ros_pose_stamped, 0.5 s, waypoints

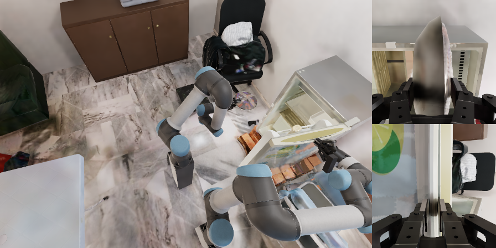R 629 -92 268, 17 86 -47, 13 46 88, 11. L 518 408 51, 98 -18 -1, 1 0 100, 40. Camera -158 -186 1177, 20 45 -87, 91 -41 0
right_pose: {position: {x: 0.6287, y: -0.0922, z: 0.2679}, orientation: {x: 0.102, y: 0.852, z: 0.512, w: 0.039}}
right_gripper: {position: 0.0115}
left_pose: {position: {x: 0.5182, y: 0.4079, z: 0.0510}, orientation: {x: 0.545, y: 0.457, z: 0.451, w: 0.539}}
left_gripper: {position: 0.0401}

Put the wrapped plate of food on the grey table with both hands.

right_pose: {position: {x: 0.6318, y: -0.1010, z: 0.2673}, orientation: {x: 0.106, y: 0.853, z: 0.509, w: 0.041}}
right_gripper: {position: 0.0002}
left_pose: {position: {x: 0.5185, y: 0.4069, z: 0.0540}, orientation: {x: 0.544, y: 0.455, z: 0.453, w: 0.540}}
left_gripper: {position: 0.0001}
